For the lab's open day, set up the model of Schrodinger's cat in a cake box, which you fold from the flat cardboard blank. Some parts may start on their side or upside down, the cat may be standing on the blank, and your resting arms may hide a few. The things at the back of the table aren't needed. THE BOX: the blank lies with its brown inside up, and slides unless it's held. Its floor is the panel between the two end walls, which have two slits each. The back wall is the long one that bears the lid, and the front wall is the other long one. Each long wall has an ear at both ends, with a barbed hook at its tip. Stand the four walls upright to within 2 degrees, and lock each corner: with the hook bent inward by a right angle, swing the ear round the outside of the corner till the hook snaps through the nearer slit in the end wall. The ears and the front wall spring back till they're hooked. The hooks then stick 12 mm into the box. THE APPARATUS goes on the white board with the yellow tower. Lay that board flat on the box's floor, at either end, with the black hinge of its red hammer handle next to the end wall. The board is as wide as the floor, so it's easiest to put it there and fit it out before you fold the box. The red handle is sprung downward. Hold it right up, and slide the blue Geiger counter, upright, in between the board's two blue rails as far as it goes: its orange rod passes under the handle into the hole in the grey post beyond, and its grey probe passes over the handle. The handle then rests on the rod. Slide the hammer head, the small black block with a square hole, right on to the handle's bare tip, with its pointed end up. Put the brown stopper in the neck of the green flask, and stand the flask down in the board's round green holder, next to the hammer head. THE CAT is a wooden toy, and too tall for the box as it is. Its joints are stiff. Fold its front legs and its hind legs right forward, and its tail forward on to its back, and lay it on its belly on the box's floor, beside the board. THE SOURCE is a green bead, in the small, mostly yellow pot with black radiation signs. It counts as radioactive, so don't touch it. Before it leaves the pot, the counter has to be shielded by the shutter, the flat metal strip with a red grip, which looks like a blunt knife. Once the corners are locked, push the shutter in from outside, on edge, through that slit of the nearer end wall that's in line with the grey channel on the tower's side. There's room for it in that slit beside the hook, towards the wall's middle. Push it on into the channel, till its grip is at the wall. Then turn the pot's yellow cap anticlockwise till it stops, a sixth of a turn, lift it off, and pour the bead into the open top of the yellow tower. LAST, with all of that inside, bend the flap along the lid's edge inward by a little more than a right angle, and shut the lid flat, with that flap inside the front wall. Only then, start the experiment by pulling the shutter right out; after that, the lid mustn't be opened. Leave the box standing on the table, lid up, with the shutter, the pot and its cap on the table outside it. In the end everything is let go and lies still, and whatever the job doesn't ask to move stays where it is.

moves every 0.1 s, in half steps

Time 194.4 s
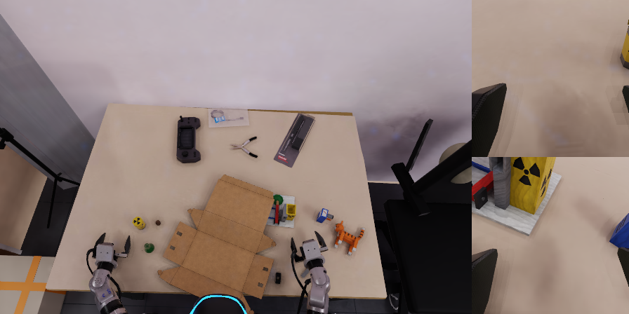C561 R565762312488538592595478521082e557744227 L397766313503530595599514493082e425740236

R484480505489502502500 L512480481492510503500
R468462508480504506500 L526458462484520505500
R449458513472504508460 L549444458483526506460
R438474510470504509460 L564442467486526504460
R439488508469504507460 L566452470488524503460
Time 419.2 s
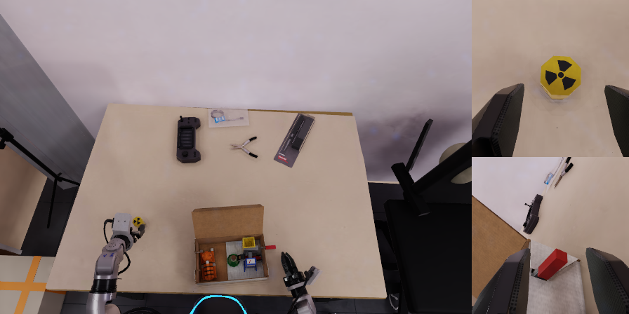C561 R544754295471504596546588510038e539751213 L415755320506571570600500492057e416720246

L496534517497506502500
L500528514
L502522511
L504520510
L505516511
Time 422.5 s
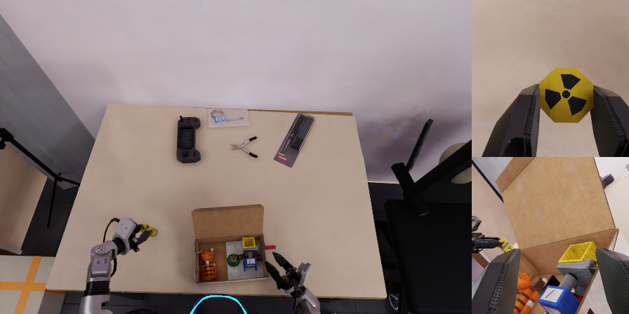C561 R529741289433484573555556563051e546749213 L430748313556558560579484441033e414716243

R457478484529474475500 L575448472518540484490
R472486489520482483500 L550458483514526489490
R473488491520482483500 L552460482514526489490
R470486490522480479500 L559460477515530486490
R474490493519482481500 L551464480513526487490
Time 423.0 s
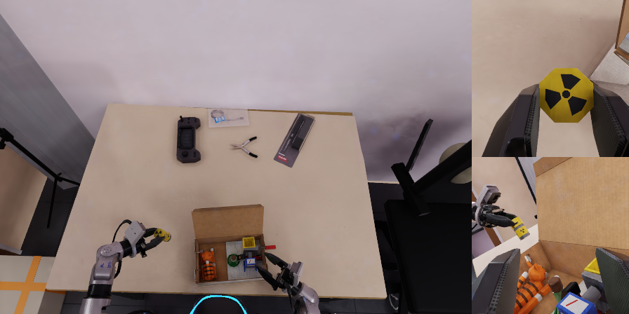C561 R522737286421482558549537579051e549748216 L443742308574548548562482423033e414716241

R475492490520482483500 L556464479513526487490
R474492488522480482500 L562464475512530485490
R478494490518484484500 L556468477510526486490
R479496492519482481500 L559468477512528485490
R476498492521480480500 L566468473512530485490
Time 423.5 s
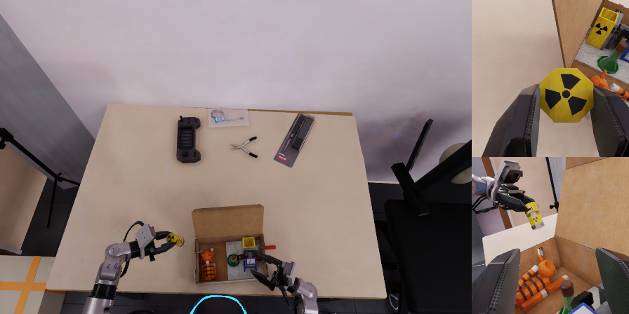C561 R517735284413484546542522588051e550748218 L454738303584540536546482413033e414718241

R479498492519482481500 L559472477510526486490
R481504493518484484500 L560474475510528486490
R481504493522482482500 L566472473510530486490
R483506496520484483500 L560474475509528487490
R492506498510490489500 L561478474510528489490
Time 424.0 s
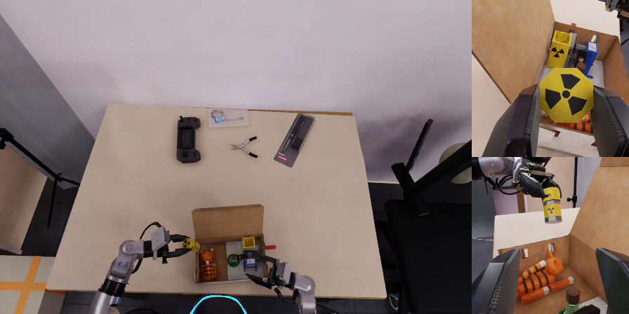C561 R512735282405489530530502595051e552748223 L469733297594528517522485404033e416721245

R498504501503496493500 L567480472510530486490
R501504502 L561484476510526489490
Re513492499 L561486476508526490490
Re513490499 L567486475510528489490
R502502503 L561486476507526489490
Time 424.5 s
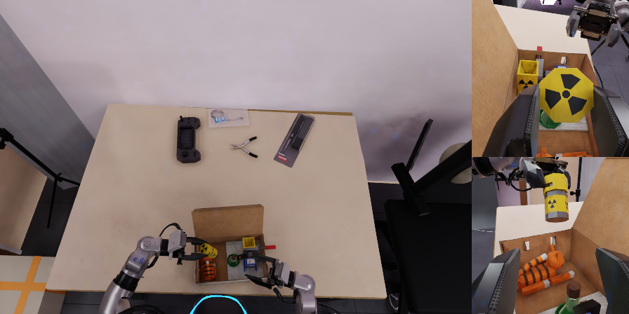C561 R512736282404492528528501596051e554747223 L484730292598519498500490401033e420726251

R501496502 L558490476508526490490
L556490479508524490490
L556490479508524490490
L536494487505516492490
L530496491506514494490
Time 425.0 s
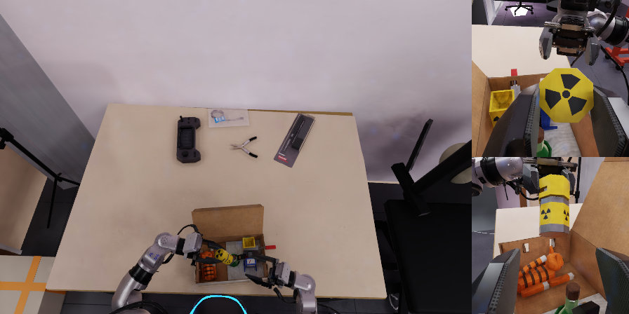C561 R512736282405492529529501596051e554747223 L495729288597513482483494402033e426730258

L526494493506512494490
L526492493506510494490
L520494494504508495490
L518494496504508495490
L518492496504508495490
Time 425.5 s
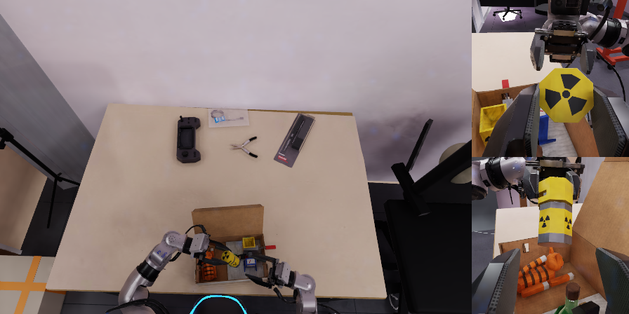C561 R512736282405492529529501596051e554746223 L500729287596511475476496403033e430731260

Re510492496 L518492496506506494490
Re511492498 L518492496506506494490
L513492499504504495490
L507492500
L503492501
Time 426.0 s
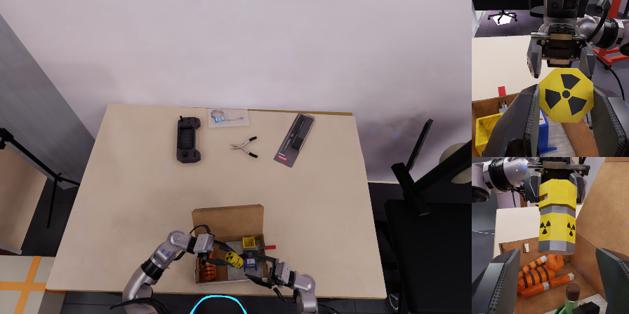C561 R512736282404492528528500596051e555746223 L502729286596510473473498404033e432732262

L502490499
L502490499
L502490499
L502492499
L502492499
L500494500
L500496500
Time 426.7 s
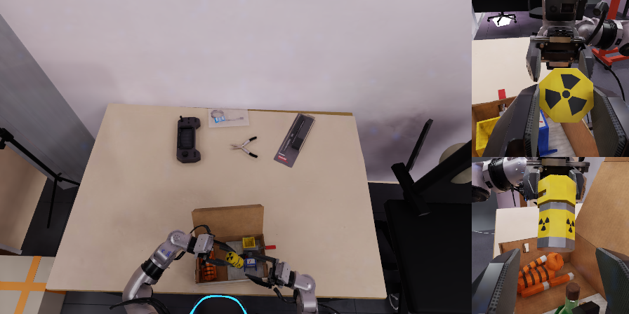C561 R512736282405492529529501596051e555746223 L502728286595510472472499404033e432732262

hold
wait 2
R484498505498502501500
R474498507
R468496508498500504500
R477498505
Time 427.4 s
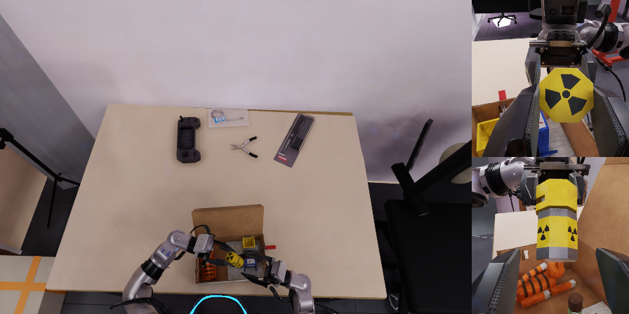C561 R509735283405490530529503596051e554746224 L502728286596509472472499404033e432732262

R480500506
R482500504
R480500506499500498500
R480500506
R480498506500502500500
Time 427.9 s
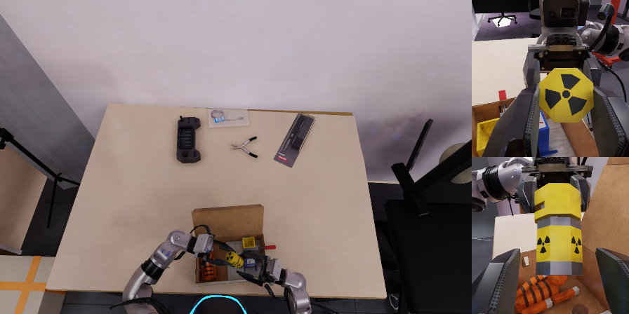C561 R505735284405489530530505595051e553747225 L502728286596509472472499404033e432732262

R480498506
R485500502
R491500501
R496500500
R496500500499498498464
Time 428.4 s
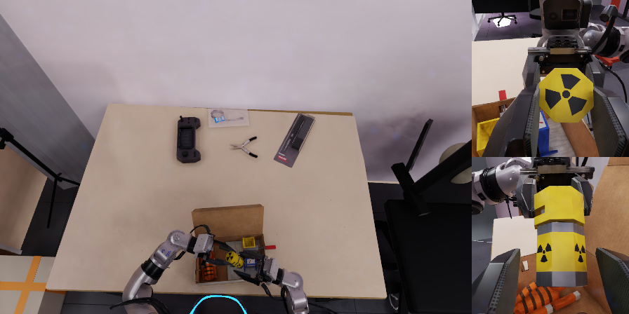C561 R504734285405489531530505595045e552748226 L502728286596509472472499404033e432732262

R496500500500498500464
R496500500502500499477
R498500501502500499486
R497500499502500499486
R499498498500500500486
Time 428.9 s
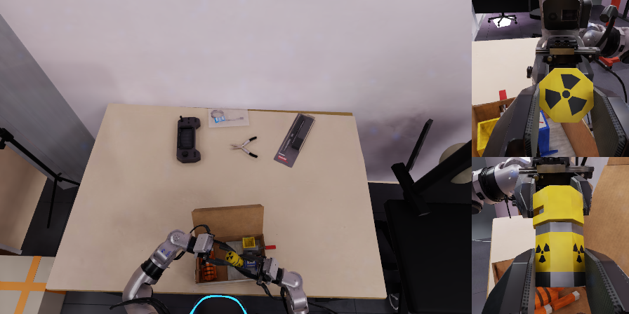C561 R503734285406489531531505595030e552748226 L502728286596509472472499404033e432732262

hold
hold
hold
hold
R500500500503506498490 L502500499496496500490
R500500500510512496490 L502500499489490502490
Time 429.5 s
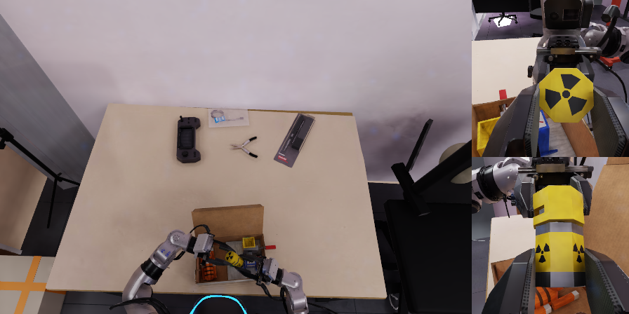C561 R503735285406490533532504595030e552748225 L502728286596509473473498404033e431732262

R500500500514516496490 L502500499486484504490
R499498503516516495490 L503498501486482504490
R499498503516516495490 L503498501486482504490
R498498501515518493490 L502498499485482502490
R497498499516518495490 L502498499485484502490
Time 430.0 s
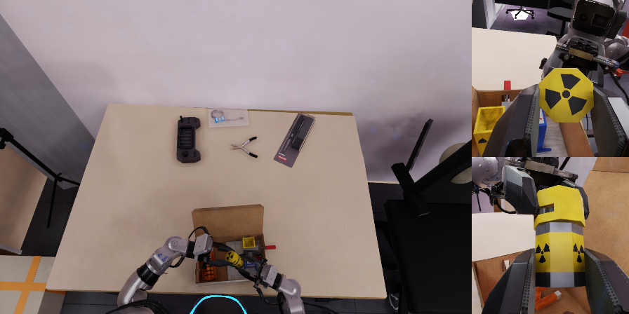C561 R503735285411489543544493589030e549749221 L502728287598510486487487402033e429731259

R498498501516518495490 L502498499485484502490
R498498501514518496490 L502498499486484504490
R500498500513516494490 L499500498484482505490
R499498498515516493490 L499500498484482505490
R497500499515518493490 L499500498484482505490
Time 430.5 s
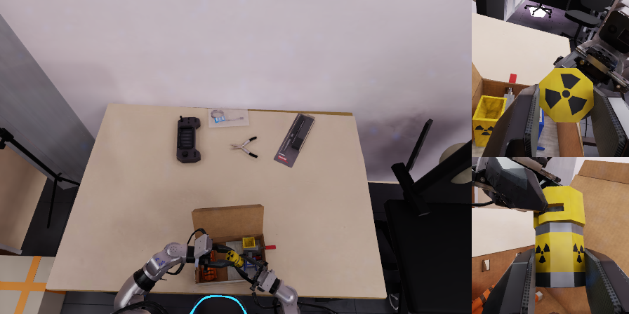C561 R504734286417487554555482581030e546750216 L502728287599513498501476403033e427731257

R497500499516518495490 L500502500484484505490
R497500499514516496490 L499502498486484504490
R499500498514516496490 L499502498485484502490
R499500498513516494490 L499502498484484505490
R502504496510510496490 L494496499490490504490
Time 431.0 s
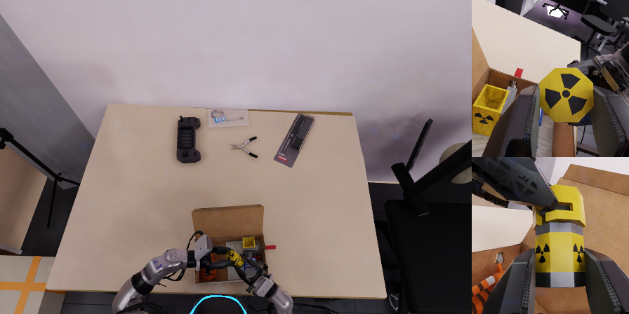C561 R504734286424484563565472571030e542750212 L502728287598516509514467407033e426731255

R504510495 L490494499497498502490
R507514496500498500490 L489492502
R508516495 L488492503
R511518495 L487488506
R510516496 L489488505
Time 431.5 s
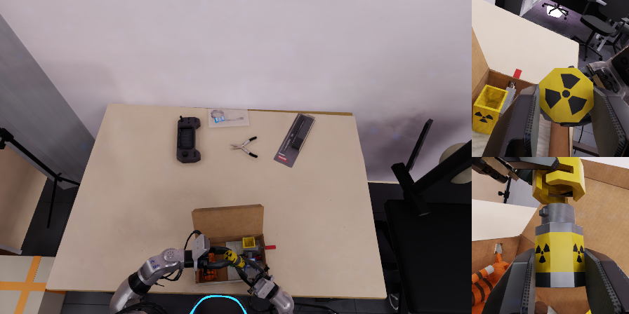C561 R505737285424485563564470571030e542750211 L501725287598516509513467407033e425730255

R507508496 L492496505
R502502496 L493502504
L495504503
L496504505
L496504505
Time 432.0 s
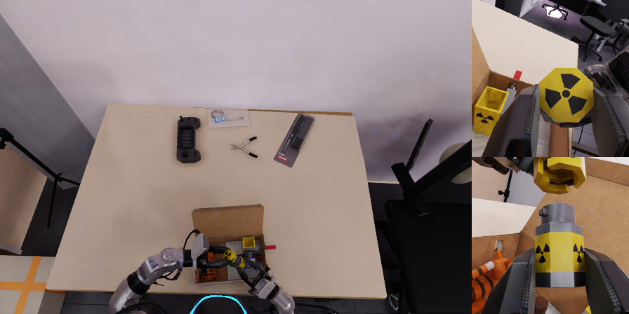C561 R506738285424485563564470571030e542750211 L500725287598515509513467407033e424729255

L496506505
L495504503
L497502502
hold
hold
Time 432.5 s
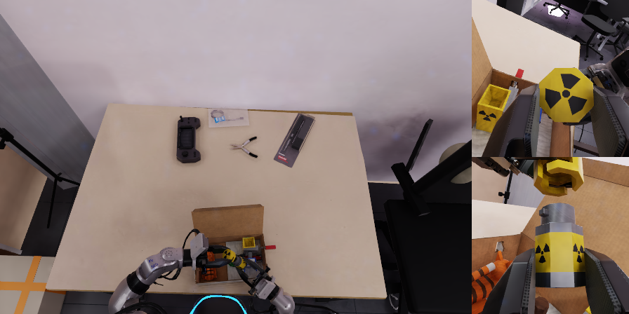C561 R506738285424485563564471571030e542749211 L500725288598516509514467407033e424729254

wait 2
R511498510494498494490 L473516503499492506490
R522494520488496489490 L446530503499486513490
R531492528484496486490 L429536504500482519490
R524492520487498491490 L453516504506488513490
R528502522487498491490 L453516504505488511490
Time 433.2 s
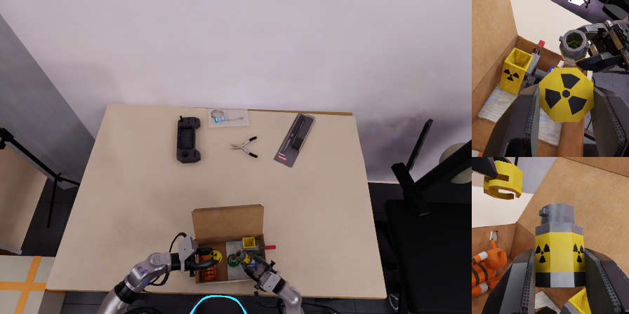C561 R510737288421495561560472575030e548748215 L489732288595526518527465410033e418726246

R533506527487496487490 L444522504504486514490
R541512536483496485490 L428532505503480520490
R534510528486498490490 L451516505506488513490
R533514527487500491490 L452516506506488513490
R537518529488498489490 L443522507505486516490
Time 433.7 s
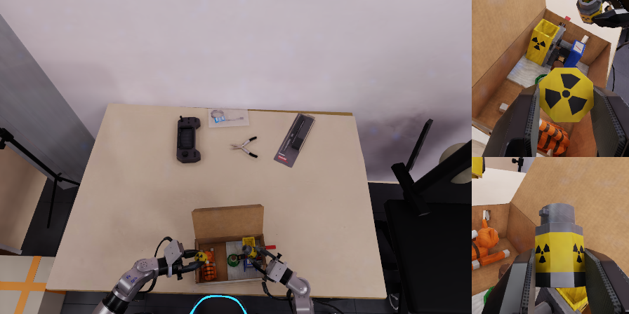C561 R515739293418508557554474580030e554746222 L476738288589536528540468414033e415722237

R543522535486498485490 L425536509503480520490
R533514527489500490490 L447520510504486514490
R528518522490500492490 L445518511505486516490
R528520522489498490490 L437524509504484518490
R533526527489498486490 L423536508502480522490
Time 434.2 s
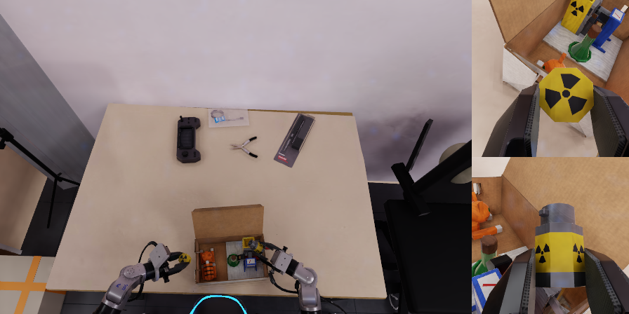C561 R521744298417520553549478585030e558744228 L463745289579547538554473420033e413719229

R524520520493500488490 L444522509505486516490
R517512513496502493490 L444522509502486515490
R510500508 L436528507502484518490
R510496508 L422538507499480522490
R509496506 L443526507502486515490
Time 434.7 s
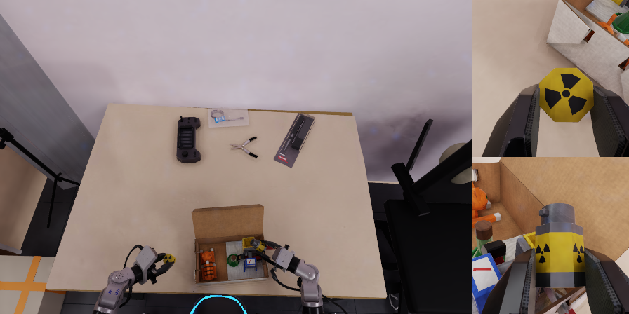C561 R522747299417524551547480586030e559743230 L449752290568556547566480428033e413719224

R509496506 L443526507502486515490
R509496506 L435532505499484517490
R506496506 L421540502499480522490
R504498502 L443528503499486517490
L443528503501486516490
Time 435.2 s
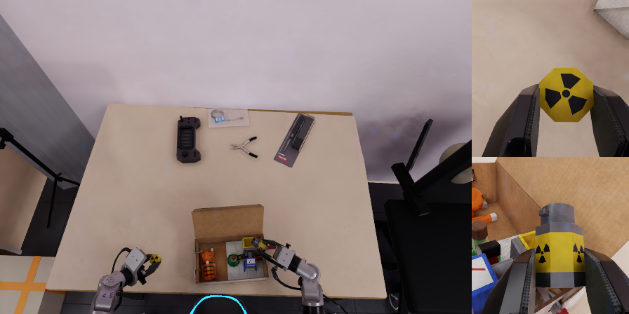C561 R523746300418524552548479585030e559742231 L437758291556563554576488436033e414719222

L443528503499486517490
L440532502499486517490
L450530498497488514490
L458526498497490511490
L467520500499492510490
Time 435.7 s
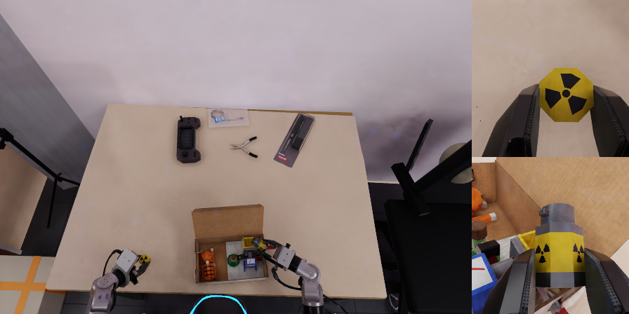C561 R523746300418524552548479585030e559742231 L426763291545568558582495443033e414720222

L474516500498494508490
L477514498498494508490
L480512498500496507490
L480512498500496507490
L480514498499496506490
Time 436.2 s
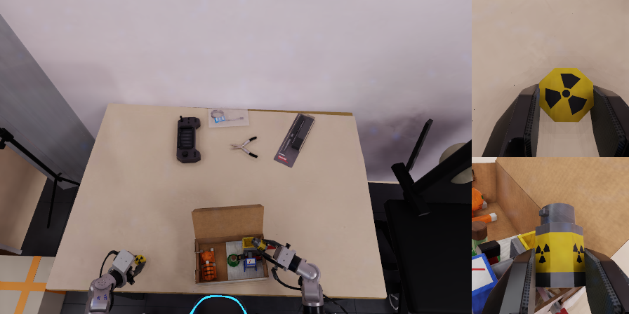C561 R523746300418524552548479585030e559742231 L422765291540570559584498446033e414720222

L481512500499496506490
L487508499
L493506497
L496504498
L496504498
L496504498
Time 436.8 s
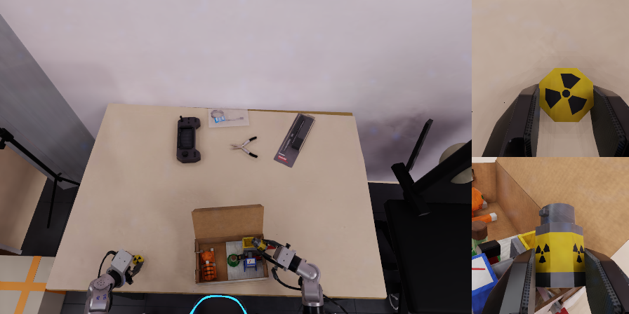C561 R523746300418524552548479585030e559742231 L420766292538570560585499448033e414721222

L498504497
hold
hold
hold
R503502501497500488490 L499508498
R503506501493500478490 L500516500
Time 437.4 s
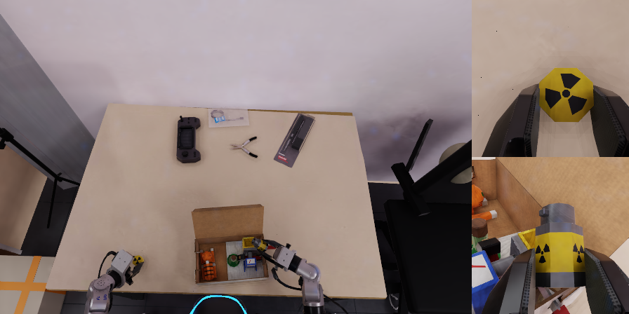C561 R524746300419528552547478585030e560741231 L420767291537571560585499447033e414721222

R503508501489500471490 L500522500
R501508502488500470490 L500522500
R501508502487500468490 L499516498
R500508500487500468490 L498506501
R500510500485502469490 L499500503501500502517
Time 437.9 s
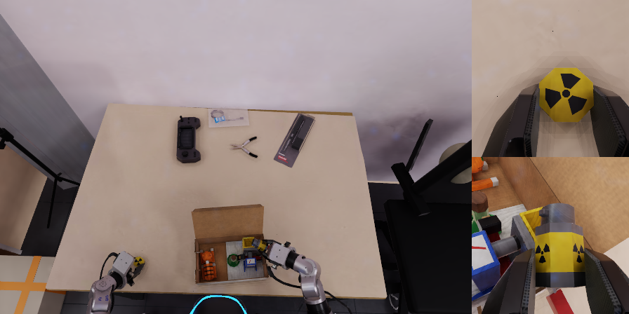C561 R524747300428551547540475588030e565735235 L420770291537571560585499448034e415723222

R501510502485502469490 L499498503500500500517
R501510502485502469490 L501498502500500500513
R501512502487502468490
R503510501487502468490
R503510501485502469490
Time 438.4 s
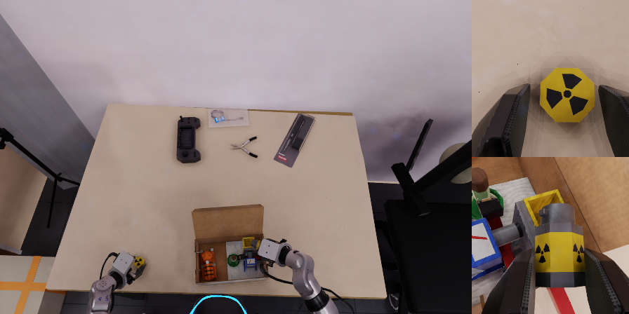C561 R523748300442570541533474591030e567728242 L420770291537571560585500448048e415723222

R503506501485504469490 L494484490
R503506501486504471490 L488474481
R506508501489504479490 L488470484
R506508501491504482490 L491468489
R505502504492504484490 L491472489
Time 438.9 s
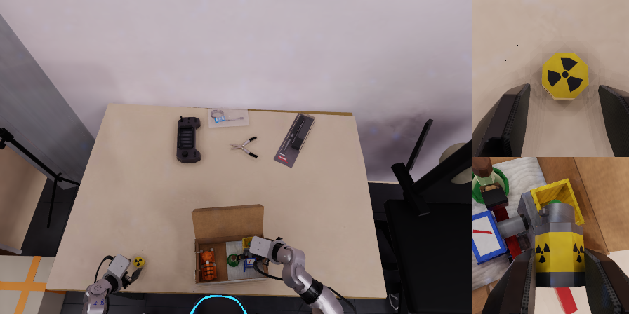C561 R523749299455582535528476593030e566722250 L418767287536572559585500448048e414720219

R506498506495504484490 L491474489
R506500506496504486490 L493476493
R506500506497504488490 L494480494
R504496507499504491490 L495486496
R504496507495504484490 L496490498
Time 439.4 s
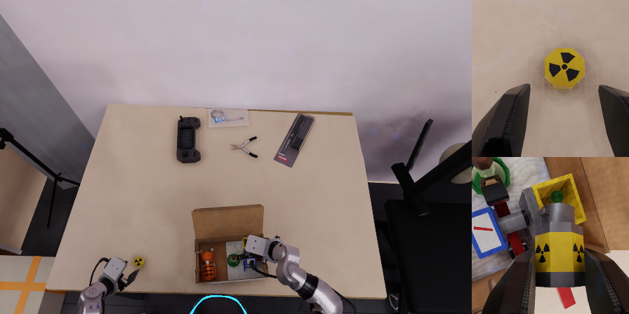C561 R523749299463588531526477594030e564718255 L416763286537572560585500448048e414718217

R503492508492502476490 L499494498
R504492510491504470490
R504498507487506468490
R506502506491506478490
R508504505495506489490
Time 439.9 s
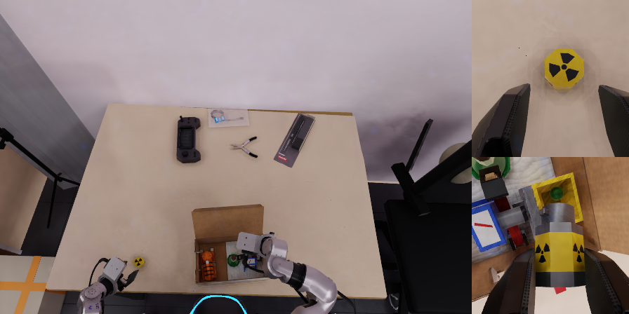C561 R522747299480595525521479596030e560710262 L416763286537571560585500448048e414717217

R508504505
R504496510
R504494510
R502494511
R501494509
